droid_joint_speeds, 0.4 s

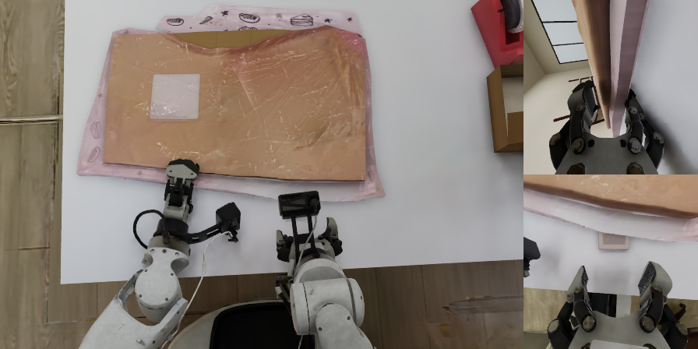R joints -104 -96 64 -125 -111 15 73, 326 -93 45, 55 3 -83, 5 -100 0, 93. L joints 85 -66 -49 -96 154 -3 -27, 457 126 31, 93 -20 -32, -32 6 -95, 49. Camera 231 -6 1131, 19 -1 -98, -7 -100 0

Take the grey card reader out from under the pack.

[0.00, 0.00, 0.00, 0.00, 0.00, 0.00, 0.00, 0.23, -0.05, -0.02, -0.01, 0.00, -0.04, -0.13, -0.01, 0.72]
